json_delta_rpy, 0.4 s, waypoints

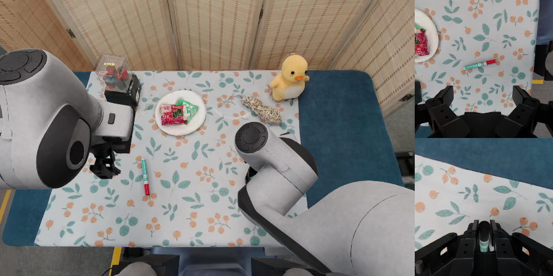R 360 -170 126, 8 -37 -93, -97 -23 0, 16. L 332 257 309, 1 -2 -100, -100 -2 -1, 85. Camera 141 24 861, 40 2 -92, 3 -100 -1

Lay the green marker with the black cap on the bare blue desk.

{"right": {"position": {"x": 8.4, "y": -36.4, "z": 118.2}, "rotation": {"roll": 2.3, "pitch": 0.4, "yaw": -0.4}, "grip": 0.00}}
